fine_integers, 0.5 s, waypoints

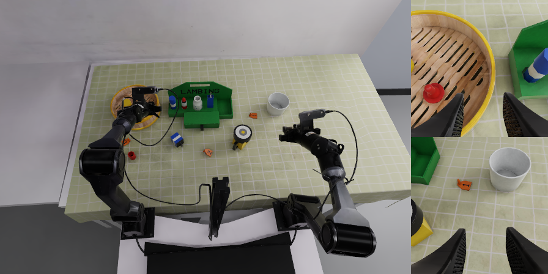R 269 -291 190, 73 13 -67, 16 -99 -1, 34. L 438 260 131, 69 -9 -72, -7 -100 6, 34. Camera -196 48 991, 48 -2 -88, -5 -100 0
26850,-29099,18970,-27923,-2250,-12471,3446,43785,26035,13057,28366,-740,11482,3375

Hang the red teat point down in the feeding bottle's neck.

26850,-29114,18979,-27937,-2278,-12478,3531,45039,33069,10216,30287,-342,8248,3398
